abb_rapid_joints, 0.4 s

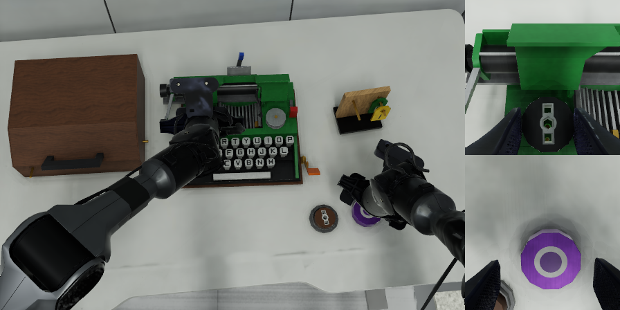R joints 13 91 -39 -13 35 55, 262 -286 53, 15 -9 -98, -55 -83 -1, 69. L joints -43 124 -89 47 37 -75, 444 10 99, 65 -2 -76, -2 -100 1, 37. Camera 23 -17 946, 37 -2 -93, -7 -100 0
T_ROB_R: MoveAbsJ [12.9,91.3,-38.7,-13.4,34.7,55.1], vmax, fine, tool0;
T_ROB_R: g_MoveTo 69.2;
T_ROB_L: MoveAbsJ [-42.8,124.2,-89.4,46.6,37.4,-75.5], vmax, fine, tool0;
T_ROB_L: g_MoveTo 37.2;

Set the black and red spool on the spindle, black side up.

T_ROB_R: MoveAbsJ [12.6,91.5,-38.7,-13.4,35.1,55.0], vmax, fine, tool0;
T_ROB_R: g_MoveTo 70.0;
T_ROB_L: MoveAbsJ [-42.8,124.2,-89.2,47.2,37.4,-75.7], vmax, fine, tool0;
T_ROB_L: g_MoveTo 27.1;
